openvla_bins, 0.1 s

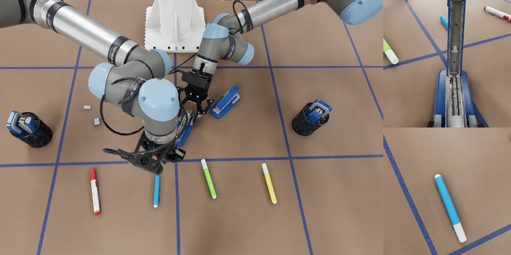R -87 93 732, -8 49 87, -93 -36 12, 17. L -15 -38 890, -32 88 35, -92 -38 12, 57. Camera 807, 5 -42 -91

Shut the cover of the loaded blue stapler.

132 115 126 130 129 128 11 128 128 128 128 128 128 50
